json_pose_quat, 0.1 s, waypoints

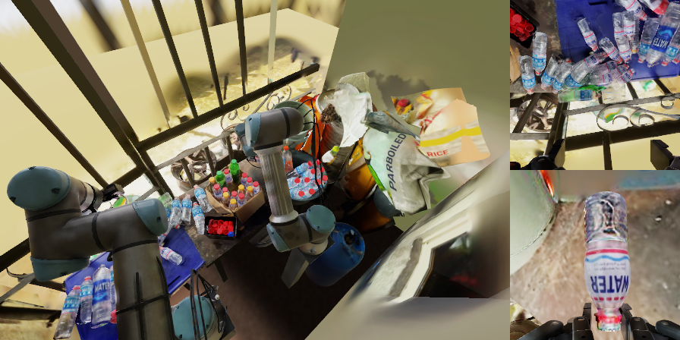R 630 -417 31, -4 -29 -95, -52 82 -23, 31. L 376 344 552, 49 2 -87, -3 100 0, 87. Camera -161 165 1129, 51 -37 -78, -59 -81 0
{"right": {"position": [0.630, -0.417, 0.031], "rotation": [0.061, 0.264, -0.953, 0.137], "gripper": 0.031}, "left": {"position": [0.376, 0.344, 0.552], "rotation": [0.255, -0.014, 0.967, 0.006], "gripper": 0.087}}

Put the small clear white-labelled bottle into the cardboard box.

{"right": {"position": [0.627, -0.411, 0.094], "rotation": [-0.026, 0.322, -0.943, 0.081], "gripper": 0.001}}
